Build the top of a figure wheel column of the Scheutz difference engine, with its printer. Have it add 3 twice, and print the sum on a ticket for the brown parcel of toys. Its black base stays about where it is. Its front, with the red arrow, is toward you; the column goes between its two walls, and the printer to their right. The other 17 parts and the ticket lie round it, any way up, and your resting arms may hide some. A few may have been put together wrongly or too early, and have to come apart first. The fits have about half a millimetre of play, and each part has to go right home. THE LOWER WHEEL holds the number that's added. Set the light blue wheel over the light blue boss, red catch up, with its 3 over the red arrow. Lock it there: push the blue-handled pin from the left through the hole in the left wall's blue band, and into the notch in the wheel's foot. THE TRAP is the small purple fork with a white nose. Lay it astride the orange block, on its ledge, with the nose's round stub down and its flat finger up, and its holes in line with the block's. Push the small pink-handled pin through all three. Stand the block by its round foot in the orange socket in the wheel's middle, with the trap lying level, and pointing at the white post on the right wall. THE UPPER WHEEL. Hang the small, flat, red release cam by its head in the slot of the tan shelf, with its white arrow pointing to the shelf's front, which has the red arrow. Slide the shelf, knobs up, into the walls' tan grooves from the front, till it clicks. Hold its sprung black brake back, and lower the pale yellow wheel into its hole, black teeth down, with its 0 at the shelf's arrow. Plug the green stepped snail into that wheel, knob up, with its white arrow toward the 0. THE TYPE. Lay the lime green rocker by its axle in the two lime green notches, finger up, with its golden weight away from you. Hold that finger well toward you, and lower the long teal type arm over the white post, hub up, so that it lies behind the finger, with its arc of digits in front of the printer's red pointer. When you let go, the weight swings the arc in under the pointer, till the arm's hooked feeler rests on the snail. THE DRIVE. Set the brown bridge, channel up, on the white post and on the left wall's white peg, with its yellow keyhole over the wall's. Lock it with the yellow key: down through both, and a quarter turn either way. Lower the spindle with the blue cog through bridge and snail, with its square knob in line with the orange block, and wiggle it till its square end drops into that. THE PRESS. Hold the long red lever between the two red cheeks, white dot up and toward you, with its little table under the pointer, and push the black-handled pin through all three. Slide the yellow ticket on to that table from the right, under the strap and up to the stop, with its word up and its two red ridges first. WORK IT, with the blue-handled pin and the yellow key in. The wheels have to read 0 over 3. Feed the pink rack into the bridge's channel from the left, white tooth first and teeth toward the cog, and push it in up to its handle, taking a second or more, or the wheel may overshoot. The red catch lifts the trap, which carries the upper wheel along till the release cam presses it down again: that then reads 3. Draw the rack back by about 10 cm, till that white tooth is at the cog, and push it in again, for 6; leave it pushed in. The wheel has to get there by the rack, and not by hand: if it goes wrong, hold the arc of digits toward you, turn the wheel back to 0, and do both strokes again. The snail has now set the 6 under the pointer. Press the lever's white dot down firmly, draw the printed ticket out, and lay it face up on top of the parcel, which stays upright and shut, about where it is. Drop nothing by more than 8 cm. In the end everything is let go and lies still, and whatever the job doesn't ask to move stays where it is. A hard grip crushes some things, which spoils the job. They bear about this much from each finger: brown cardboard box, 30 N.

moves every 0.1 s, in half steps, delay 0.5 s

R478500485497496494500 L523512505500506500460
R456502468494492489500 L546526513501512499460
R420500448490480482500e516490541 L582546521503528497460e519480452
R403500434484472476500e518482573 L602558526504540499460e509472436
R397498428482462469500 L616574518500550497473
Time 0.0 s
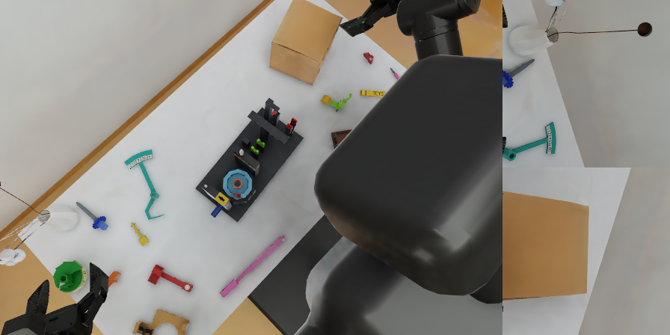C578 R555700391447582520538502592095e600657297 L401698240471558576593499536095e505655181

R391498428480460466500 L622574523503556497483
R387496430478456468500e462430663 L619570526506560497493
R390494436478454471500 L618570527504562496500e438492493
R413498438487450473500 L612566530504558499500e435498510
R414498428488450483500 L615566528504558499500
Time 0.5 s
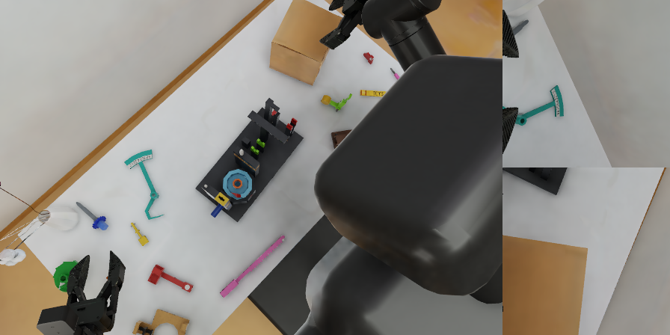C578 R537702375462592500523509597095e598653310 L421708246493555583600500508040e505653174

R427510402489452492500 L612566530504550499500
R439516391494450500500 L600560535504540499500
R454526375499450507500e476510485 L576546537501524499500
R461530371504452513500e488512483 L550536540501510499500
R469530373512454514500 L523518525
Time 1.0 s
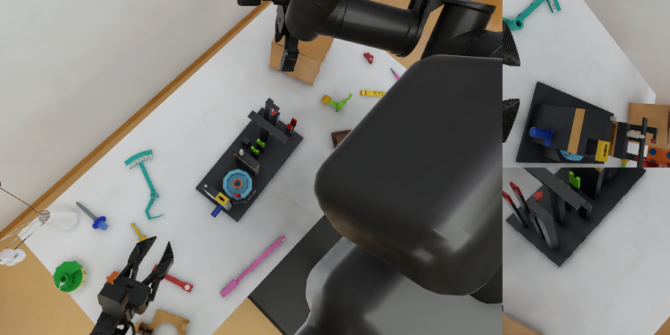C578 R512704353491595470486529595095e586642335 L452725253539551577589500455033e495652175

R472532368516456515500 L509506508
R475536362517460517500
R473536360517462517500
R476548372516468512500
R478558384516474510500
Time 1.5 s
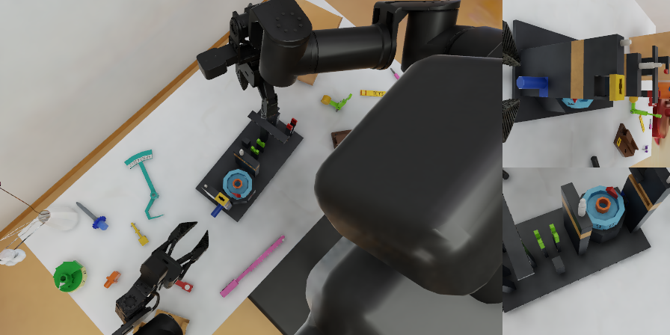C578 R500710324498596471447523581095e576643332 L469736261553549569579501438033e490655183

R487564430509486505500
R495566462 Le494496492
R501540493 Le494496492
R503512494
hold
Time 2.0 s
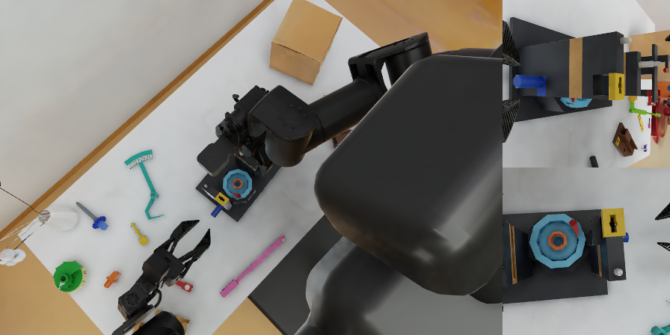C578 R492721294491599488423500564095e573650321 L469736261553549569579501438033e490655184

hold
hold
L509514514499500501500
L517528528
L516518521
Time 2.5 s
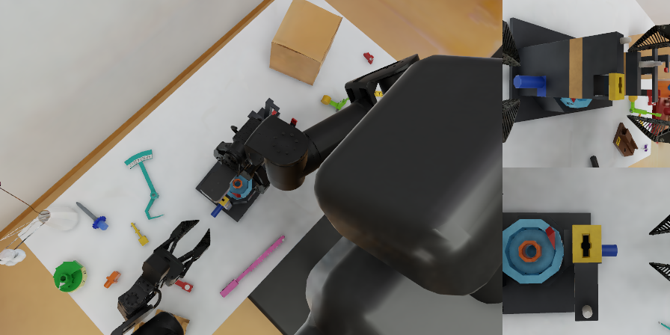C578 R491729290490599488422500562095e573653314 L469736261553549569579501438033e489655184

L513516521499502501500
L513520521
L516518524
L512514520
L506508514
L506506511e493498499
L507506510e493498496
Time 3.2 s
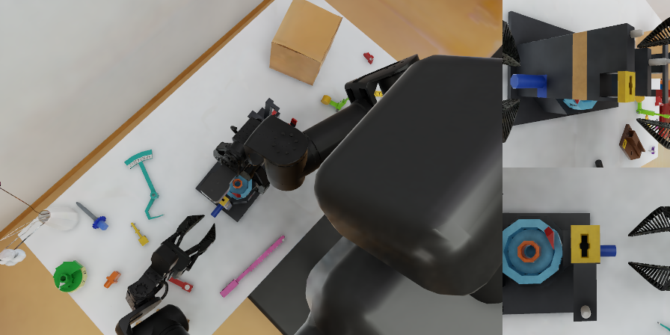C578 R491729290490599488422500562095e573653314 L473742266553552567578501438033e489656187

L507508507
L506508508
L506506511
L507504513
L504502507
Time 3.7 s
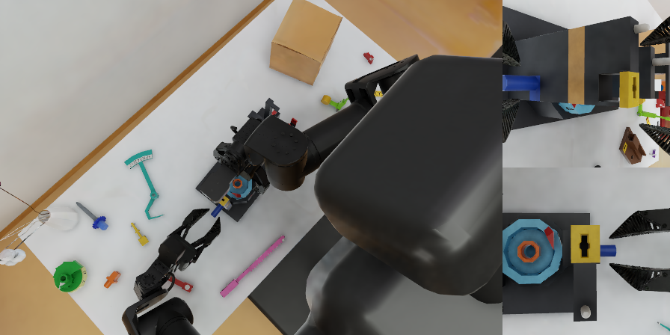C578 R491729290490599488422500562095e573653314 L475744269553551568578501438033e488657190

L501502504500500503474
L500500503500500503474
L501500501500500500482
L500500500500500500493
L500500500500500500493
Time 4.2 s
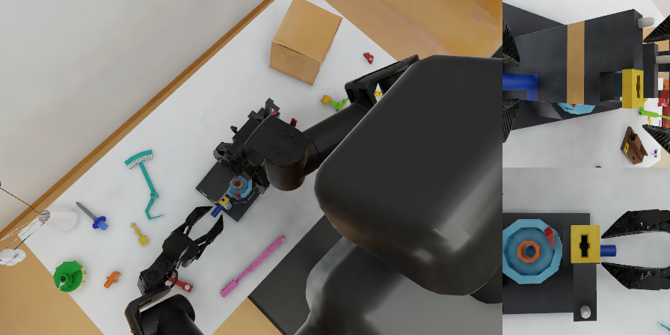C578 R491729290490599488422500562095e573653314 L476746271553551567578501438033e488657191

L500500500500500500493
hold
hold
hold
hold
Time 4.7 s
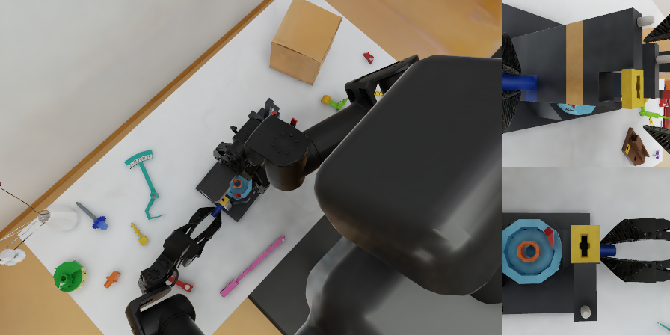C578 R491729290490599488422500562095e572653313 L476746271552552567578501438016e488657191

R499512499 L499500499
R497524497 L499500496
R500528494 L497500494
R500526494500498497500 L496500493
R500516497 L496500493
R499514499 L497500494
R496518499 L497500494
R499520496 L496500493
R500516497 L496500493
R500514497e496498504 L497500494
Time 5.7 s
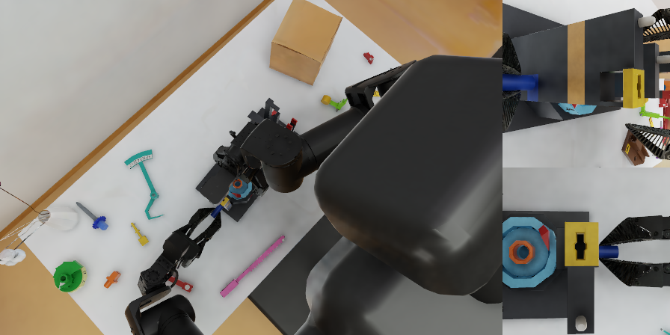C578 R491736289491599488421501561095e572654311 L476746271552552568579501438016e488657191

R499514499e493496507 L497500494e487496493
R497512503 L497500494e487494493
R497510503
R499508499 L500500500
R500508500
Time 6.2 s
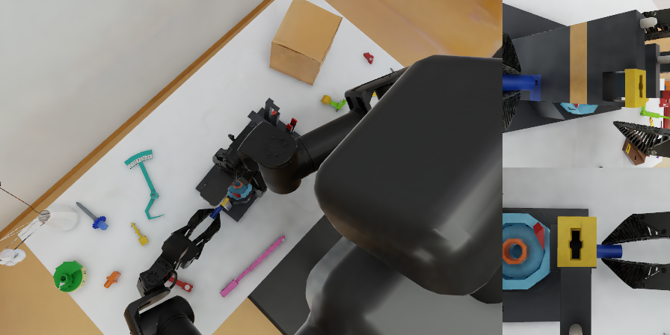C578 R490740288491599487421501561095e571654310 L475746270552552568579501438016e487656191

R500508500 L499500499
R499508499 L497500497
R499508499 L499500496
R500510497 L499500496
R501510499e495496509 L497500497
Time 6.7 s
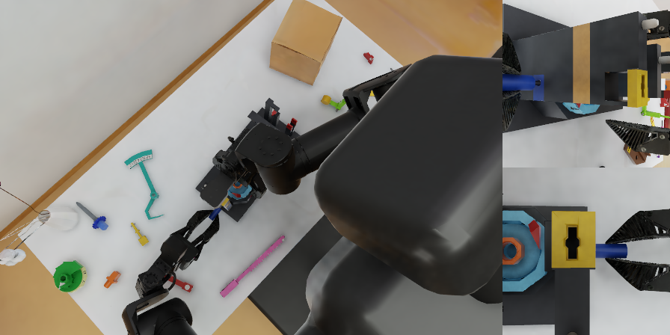C578 R490742288491599488421500561095e570654310 L475746269552552567578501438016e486656190

R501508499e493496510 L496500496
R497506509 L497500494
R499508507 L499500496
R499508501 L497498497
R499506499 L497498497
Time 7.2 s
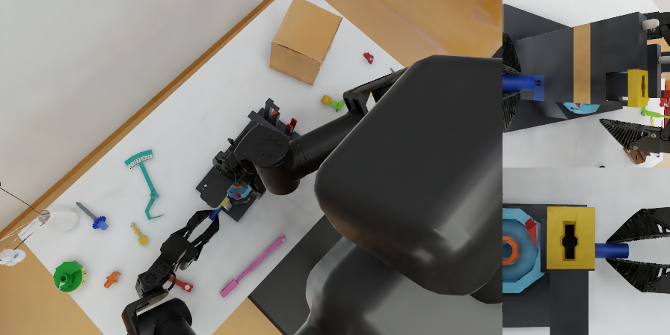C578 R490745286491599487421501561095e570654309 L475746269552552568578501438016e486656190

hold
hold
hold
hold
R499498501500500500479
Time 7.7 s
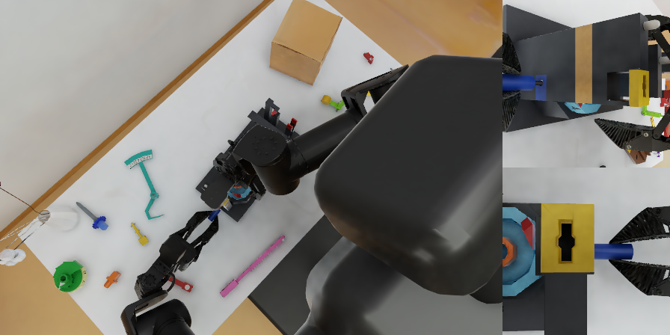C578 R490747287491599488421501561095e569654309 L474746269552552567578501438016e485656190

R499498501500500500479
R500498500500486500482
R500500500500472500492
R501500501500466500494
R501500501500464500494
R501500501500464500494
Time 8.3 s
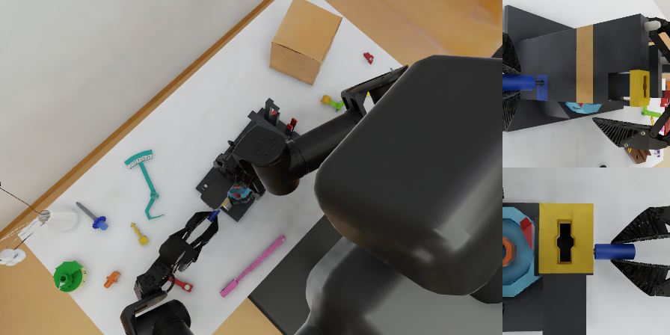C578 R490747287491599488421501561082e569653310 L474746268552552567578501438016e485656190

R501500501500466500504
R501500501500466500500
R501500501501464501500
R501498501503464500500
R503500503501466499500
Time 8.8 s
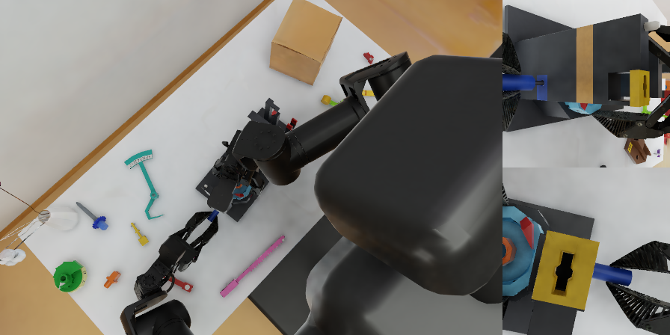C578 R490747287495599485407501536080e567651316 L474746268552552567578501438016e485656190

R500500503500480500514
R500500503500494500511
R501500501500498500509
hold
R501500504
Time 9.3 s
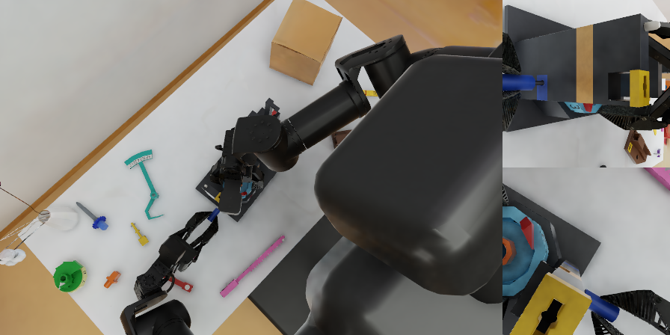C578 R490747287500599485400501506080e565648321 L474746268552552567578501438016e485656190

R501500504
hold
R500500503501516499500
R499500501501530499500
R500500492499532501500
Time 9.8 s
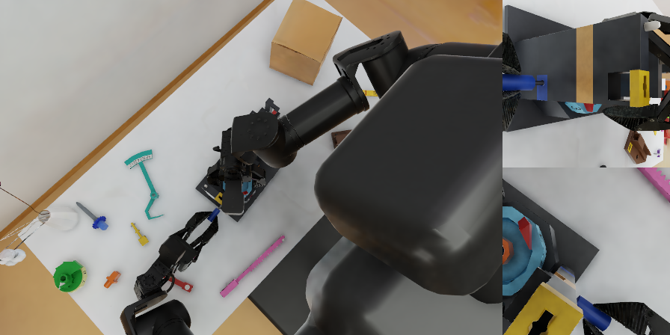C578 R490747287500599484400501503091e564647322 L474746268552552567578501438016e485656190

R500500489499532501500
R501500493497534500500
R498500490497534500500
R500500492499534501500
R500500489499534501500
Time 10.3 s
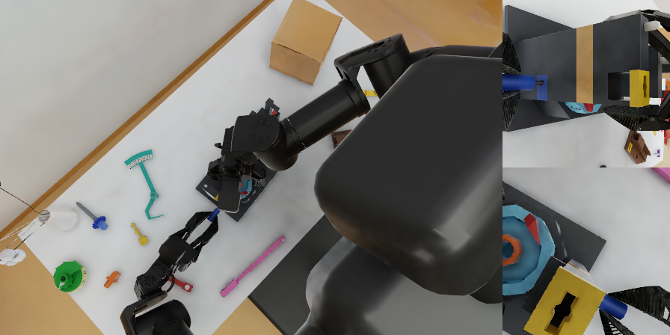C578 R490747288497599486402500520091e565648320 L474746268552552567578501438016e485656190

R500500489497534500500
R498498490497534500500
R498498490499518499483
R500500489499504499483
R500500497500500500486
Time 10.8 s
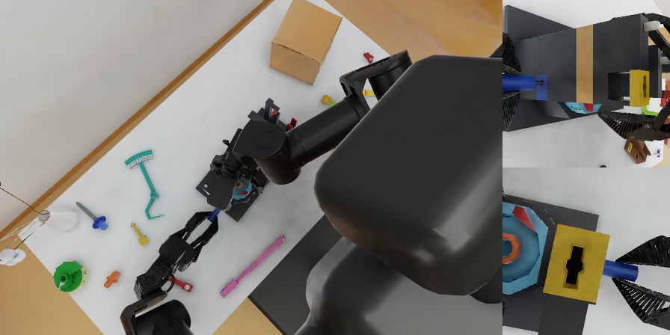C578 R490747289493599487413500549091e568652314 L474746268552552567578501438016e485656190

R500500500500500500493
R500500500500500500494
R500500500500500500494
R500500500500500500504
R500500500500486500500
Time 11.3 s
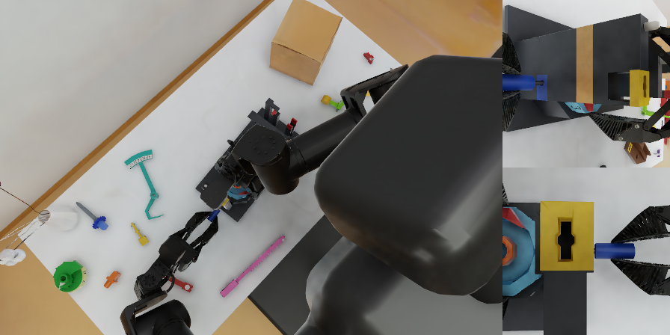C578 R490746287491599488421501561080e568653310 L474746268552552567578501438016e485656190

R501500499500472500500
R500500500500466500500
R501500501500466500500
R501500501500466500500
R501500501500466500500
R501500501500464500500
R501500501500464500500e482480530
R501500501500466500500
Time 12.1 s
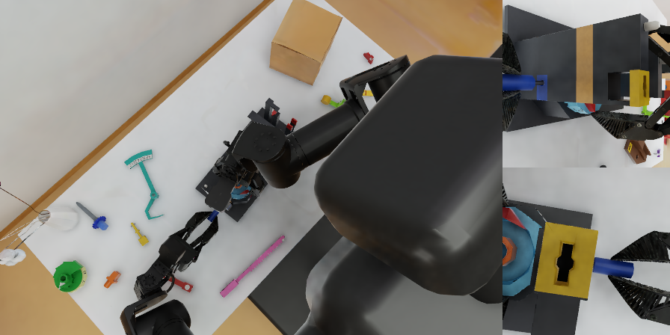C578 R490747287494599486409501542080e568651315 L474746268552552567578501438016e485656190

R501500501500466500500
R501500501500480500500
hold
hold
hold
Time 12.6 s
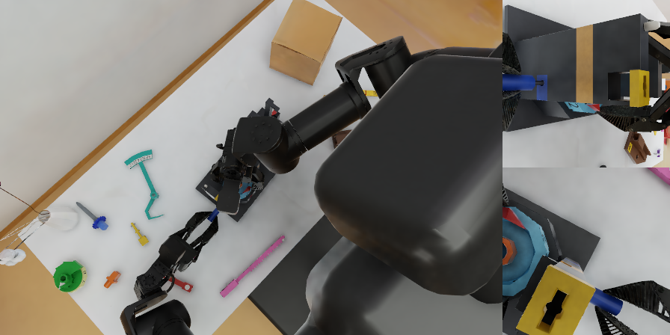C578 R490747287499599484400500509080e565647321 L474746268552552567578501438016e485656190

R500500500501500499514 L503500503
R500500500501500499510 L503500506
R500500500500500500508 L504502507
L507502510
L507502510
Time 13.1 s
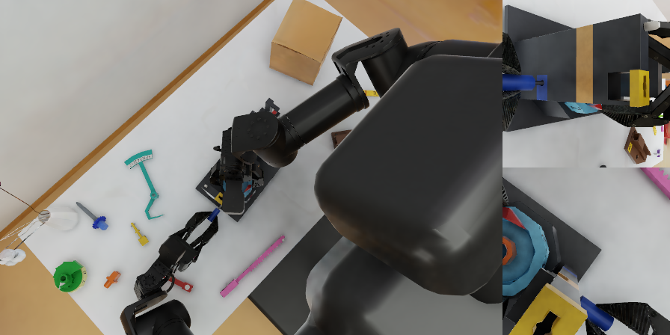C578 R490747287500599484400500503080e563646323 L474746268552552567578501438016e485656190

L506502508
L506502508
L506502508
L507502507
L507502507
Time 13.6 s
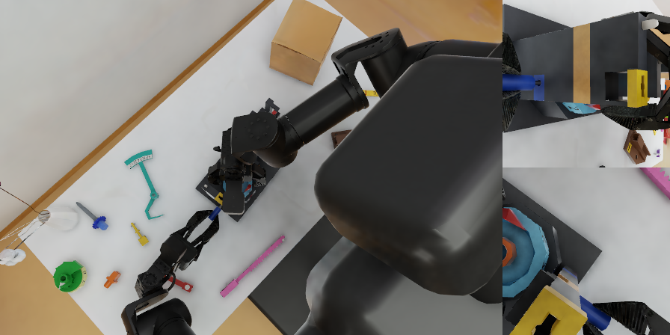C578 R490747287500599485400501503090e563646323 L475746270553552567578501438016e486656190

L507500507
L506500508
L507500510
L509500511
L510500510e494500503
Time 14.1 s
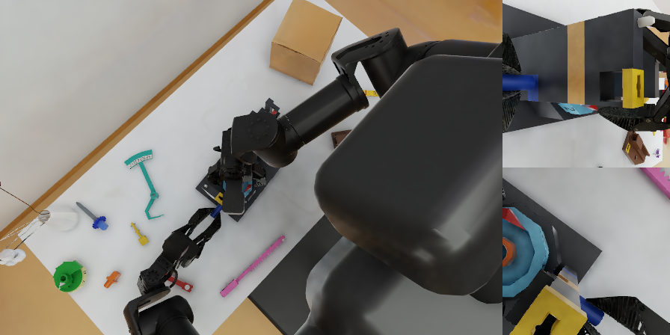C578 R490747287500599485400501503090e563646323 L476746271552552567578502438016e487656190

L500500500
hold
hold
hold
hold
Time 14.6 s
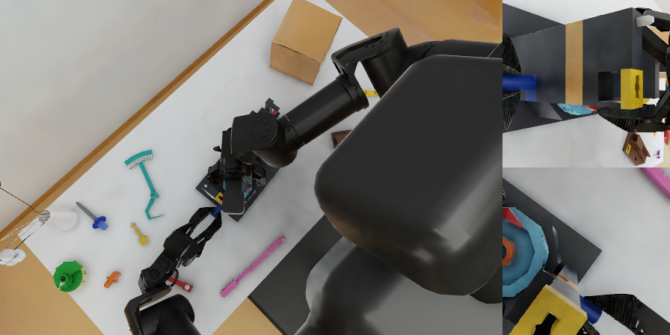C578 R490747287500599485400501503090e563646323 L476746271552553567579501438016e487656189

R500486503500508500500 L500500503500500500514
R501472504500516500500 L501500501499500501510
R503456506500522500500 L491492489499500501507
R504446504499524499500 L483488472
R503436506500524500500 L470480462
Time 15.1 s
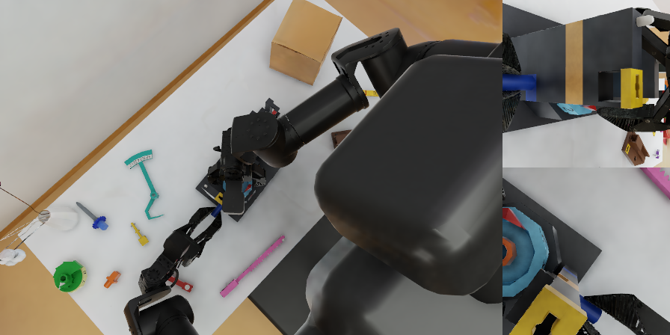C578 R490747287500599485400501503090e564646323 L476746271552552567578501438016e486656189

R504430507500522500500 L467474460
R507418510499512501500 L447488446496496510507
R507408518 L428502433495492520507
R524402553 L409508418492488537505
R540402580 L398508407491486547500
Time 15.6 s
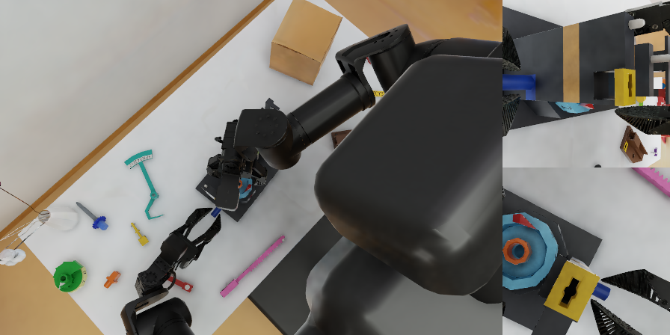C578 R490735290497599486403501523090e567645326 L474742269553552567578502437024e486654185

R559434609 L396506400488486553500
R569464619 L395506402486484558500
R577488624 L398504401487482560500
R577498619 L399504400488482561500
R564502595e580466515 L396504400488482558500
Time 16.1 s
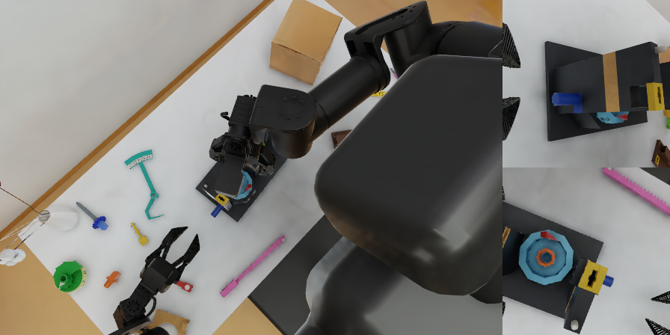C578 R496712298496599484404501528090e576639335 L454741252533565569580519443030e486649173

R550502575e558476506 L398502401488484553500
R530504535 L396504409490486545500
R514504514 L399508414492488540500
R503502497 L423522453493492524500
L442530491495494511500
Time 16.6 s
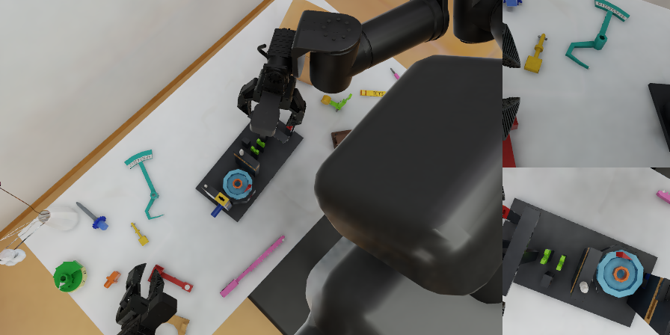C578 R512706326495599486404499527090e596628347 L427743229482576563567556451030e493642159

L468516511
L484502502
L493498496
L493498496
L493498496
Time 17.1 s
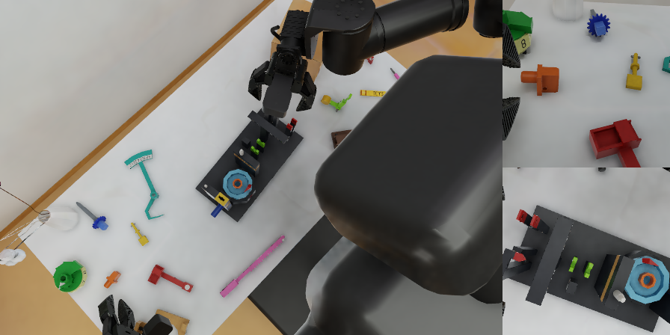C578 R516707330496599486404500528090e602626347 L406747215457571556553570453030e493641159

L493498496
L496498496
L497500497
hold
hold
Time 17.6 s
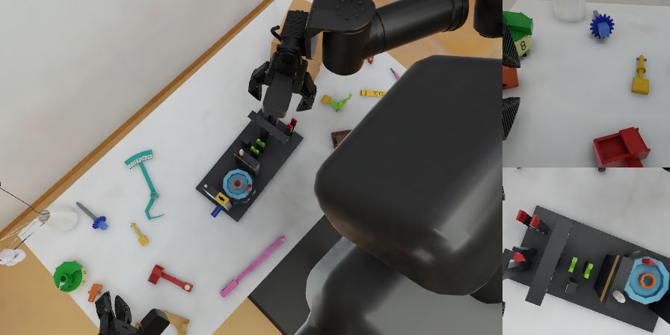C578 R516707330496599486404500528090e602626347 L405748215456570556553570453030e491643161

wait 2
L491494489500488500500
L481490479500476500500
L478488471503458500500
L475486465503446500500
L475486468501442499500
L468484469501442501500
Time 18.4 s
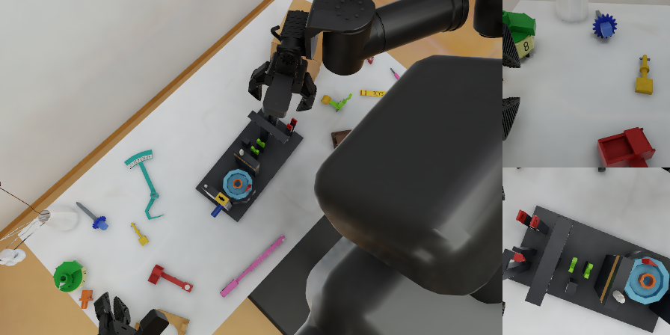C578 R516707330496599486404500528090e602626347 L403747214454571553554570454030e493644162

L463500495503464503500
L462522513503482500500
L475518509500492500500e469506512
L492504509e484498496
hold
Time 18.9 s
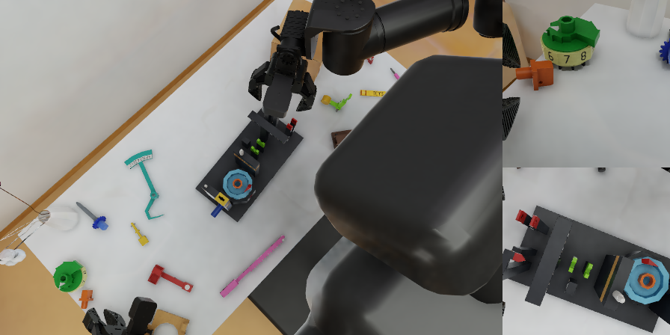C578 R516707330496599486404500528090e602626347 L396745204435571526569570483030e504649167

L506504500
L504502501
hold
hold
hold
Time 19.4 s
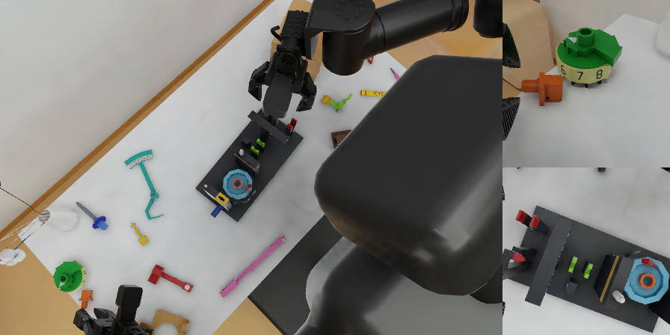C578 R516707330496599486404500528090e602626347 L391747205432570521570571489030e503652173

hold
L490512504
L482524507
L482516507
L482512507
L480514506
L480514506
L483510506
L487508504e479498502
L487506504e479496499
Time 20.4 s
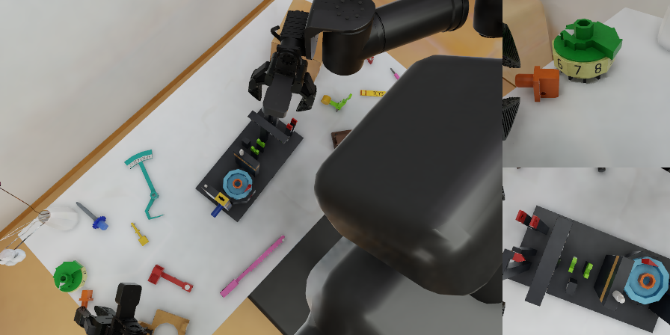C578 R516707330496599486404500528090e602626347 L389752206433571521570570489030e499653175

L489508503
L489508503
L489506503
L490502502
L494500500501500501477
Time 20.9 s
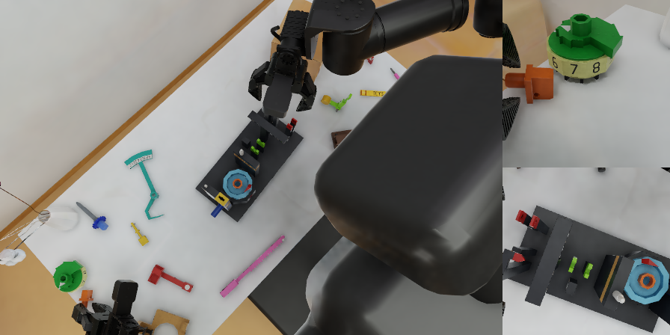C578 R516707330496599486404500528090e602626347 L385755208433571522570570489030e494653178

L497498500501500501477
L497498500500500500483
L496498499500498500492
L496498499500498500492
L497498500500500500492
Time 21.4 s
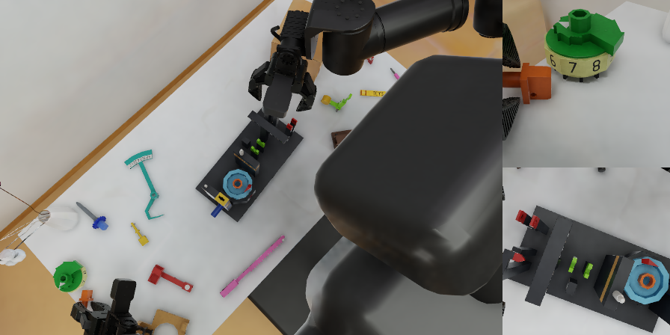C578 R516707330496599486404500528090e602626347 L384756208432570522570571489020e491653179

hold
hold
hold
hold
R495498476500490506460 L500474500
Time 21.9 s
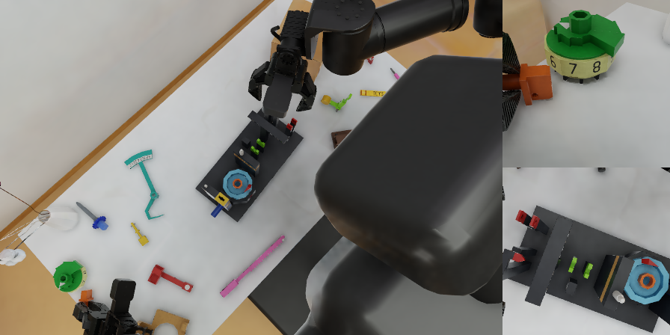C578 R516707330496599486404500528090e602626347 L384756208432571521570570489016e493653177

R493496452503480511460 L501448501
R494496428506466520460 L544444512503508494490
R493496412508454527464 L590454525504516487490
R496496412508448530478 L617464529504524479490
R497494417508446532488 L627468533505528474490
R499496424509446531495 L625468532508532472490
R499498426509446531500 L625470532508536469490e512448436
R496496429508446532500 L621468530508540469490e495448442
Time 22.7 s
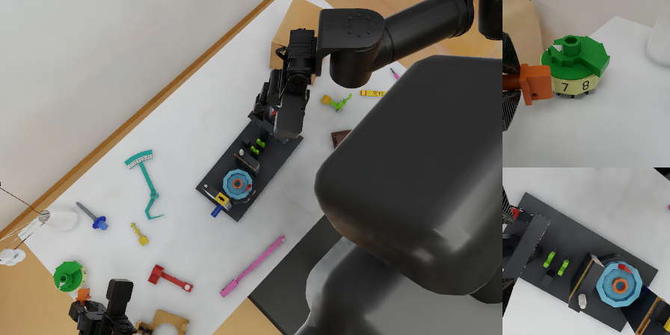C578 R513705316484598487401485504044e604626346 L391745212437573527573567486016e499650170

R497496434511446532500e513498496 L624470533508542466490
R495494436511446532500e507504496 L622470529508540466490
R494496431508448532500 L619468532508540466490
R490496432509448534500 L622470532508540466490
R493494424509446531500 L624472536509540467490
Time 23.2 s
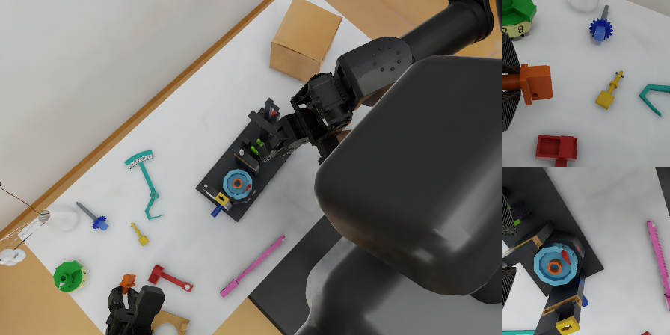C578 R511704295462590480422457454032e609624346 L424737223471583548581548467016e507640156

R487492421511446532500 L624472536509538467490
R484492415509444534500 L624472536508536469490
R480502408508448530500 L618472536508530474490
R471510406508454530500 L614472537507526479490
R468522427503474517500e450546471 L591478529504518484490
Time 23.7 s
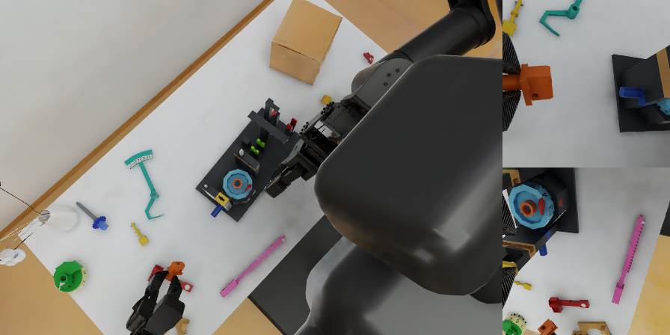C578 R509702276449579465470446421032e608626345 L456728232518580557576526440016e501633149

R469536454501492504500 L568482524503512489490
R478522479 L538492512501506493490
R493504490 L514498505
hold
hold
